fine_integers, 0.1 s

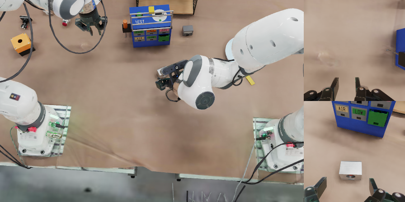R 233 -22 58, 61 33 -73, 47 -88 0, 77. L 390 309 142, 0 0 -100, 15 -99 0, 29. Camera -250 19 1061, 34 2 -94, 6 -100 0
23251,-2173,5771,-26772,-6727,-10670,7734,38986,30873,14217,-31310,-2397,-37,2939

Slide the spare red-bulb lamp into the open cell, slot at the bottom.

24045,-1824,3864,-26789,-6657,-10787,7768,38985,30900,14199,-31312,-2395,-62,2956
